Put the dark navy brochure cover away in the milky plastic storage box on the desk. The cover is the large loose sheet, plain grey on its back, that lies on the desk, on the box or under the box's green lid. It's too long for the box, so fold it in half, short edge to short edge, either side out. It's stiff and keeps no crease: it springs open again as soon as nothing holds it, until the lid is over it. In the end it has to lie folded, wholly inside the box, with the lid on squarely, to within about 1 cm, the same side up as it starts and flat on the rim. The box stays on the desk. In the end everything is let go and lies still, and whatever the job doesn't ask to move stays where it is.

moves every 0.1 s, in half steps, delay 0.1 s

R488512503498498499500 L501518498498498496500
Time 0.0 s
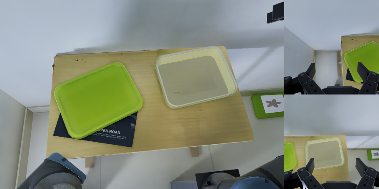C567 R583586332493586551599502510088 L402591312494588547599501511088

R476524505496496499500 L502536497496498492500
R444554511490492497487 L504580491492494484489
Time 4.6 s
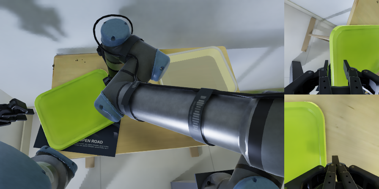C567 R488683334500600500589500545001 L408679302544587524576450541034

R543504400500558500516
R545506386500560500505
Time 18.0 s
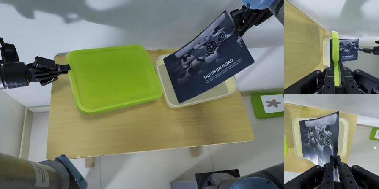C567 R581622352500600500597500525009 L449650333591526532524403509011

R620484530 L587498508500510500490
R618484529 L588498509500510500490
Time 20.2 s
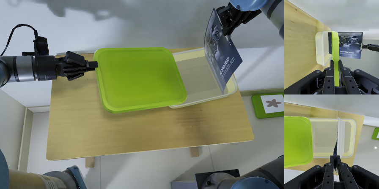C567 R565619348500600500597500525009 L469647336594526524524403508011

R484588495498500509492 L495476504
R510610503497498510492 L496488502
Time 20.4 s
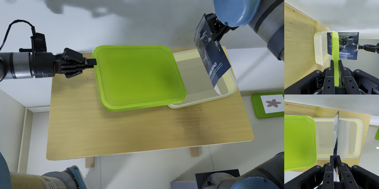C567 R560624347498600500597502524009 L469644336594526524525403507011

R535634506496500512492
R537636508496500512492
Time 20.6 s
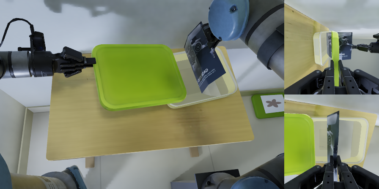C567 R561635348494600499597506525009 L468643336594526524525403507011

R541636508496500515492
R544632511495500516492
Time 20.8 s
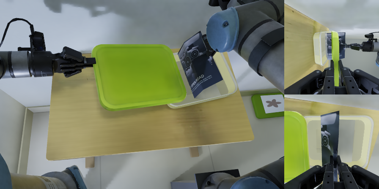C567 R564644348491600498597509525009 L468643336594526524525403507011

R552620511494500525492 L516500505
R556610512492500531492 L531500508
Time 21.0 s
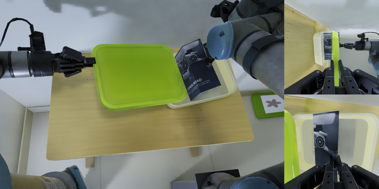C567 R569659349484599496596516525009 L468643336594526524525403507011

R560600513491500536492 L574500518
R562598514489500534492 L602500524
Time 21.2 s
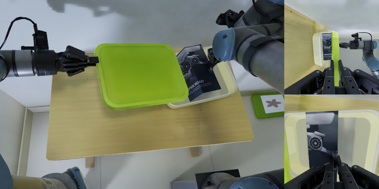C567 R574669351474596494593527524009 L472643337594526524525403507011

R547572510492500527492 L624508528
R533548510496500519492 L615516526
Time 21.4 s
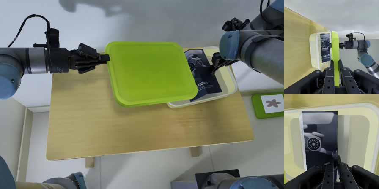C567 R579677352464593490590537523009 L482643340593526524525403506011

R514520505498500509492 L578516516
R508510503 L557540510
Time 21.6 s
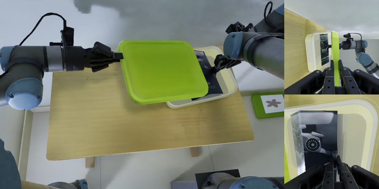C567 R582681352459591489588542523009 L492645342594526524525403506011

L546564509
L540584507
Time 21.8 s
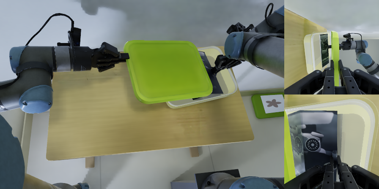C567 R582682353458590489587543523009 L496648344593526524525403506011

L520580503
L500578497
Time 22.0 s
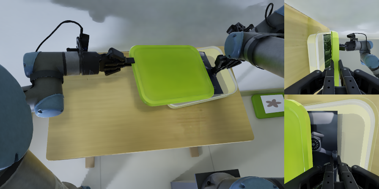C567 R582682353458590489587543523009 L499656345594526524525403507011

L495578494
L489566494
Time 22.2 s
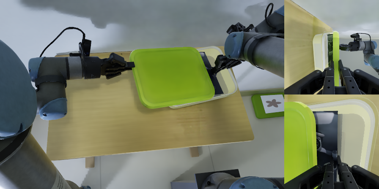C567 R582682353458590489587543523009 L499663344594526524525403507011

L492554497
L495528496
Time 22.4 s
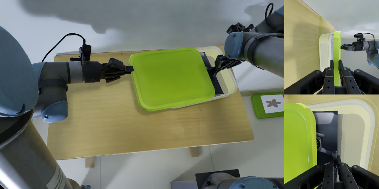C567 R582682353458590489587543523009 L498668344594526524525403507012

L500512497
hold
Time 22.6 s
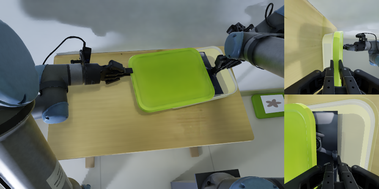C567 R582682353458590489587543523009 L498671344594526524525403507012

hold
hold
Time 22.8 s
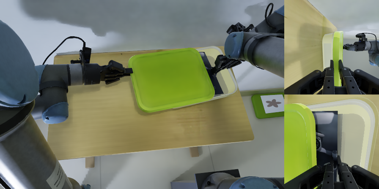C567 R582682353458590489587543523009 L498671344594526524525403507012

R500500500500500500514
R500500500500500500513
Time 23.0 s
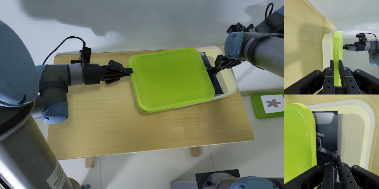C567 R582682353458590489587543523009 L498671344594526524525403507012

R500500500500500500513
R500500500500500500505
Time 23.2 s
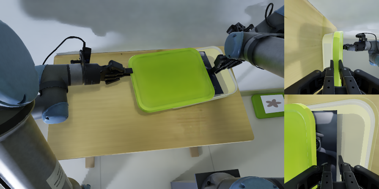C567 R582682353458590489587543523017 L498671344594526524525403507012

hold
hold
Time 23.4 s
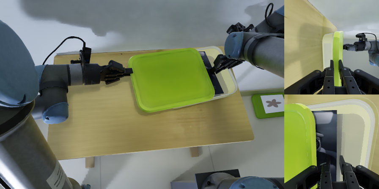C567 R582682353458590489587543523022 L498671344594526524525403507012

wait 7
R506488502
R513476502
R531446508 L515500504
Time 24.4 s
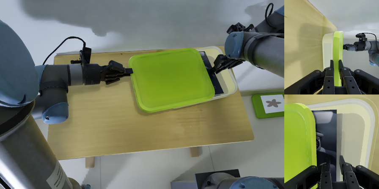C567 R583681353458590489587543522022 L498671344594526524525403507012

R543426512 L527500508502500501490
R546426515502500497500 L558500516
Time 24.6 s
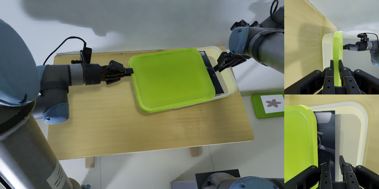C567 R586676353458590488587543522022 L499671344594526524525403507012

R539444512502500494500 L576500522
R539460512508500476500 L594500525
